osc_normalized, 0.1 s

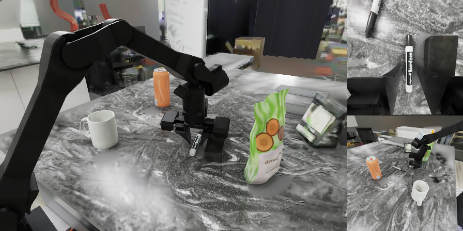R 462 -67 17, 24 10 -97, 39 -92 0, 31. Camera 27 -372 373, 66 60 -45, 66 -75 -3

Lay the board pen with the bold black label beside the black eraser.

[-0.004, 0.005, 0.051, 0.001, -0.004, -0.004, 0.35]
